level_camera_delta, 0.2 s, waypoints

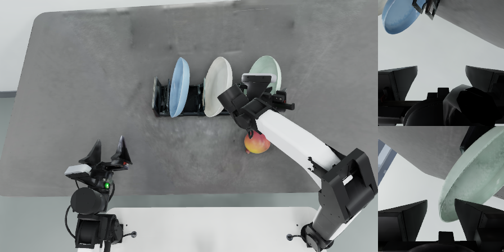R 201 752 394, 63 42 66, -77 44 46, 41. L -284 754 249, 9 4 99, -90 43 7, 87. Camera 916, -7 93 36, 100 7 0

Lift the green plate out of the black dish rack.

R502501500499501499499
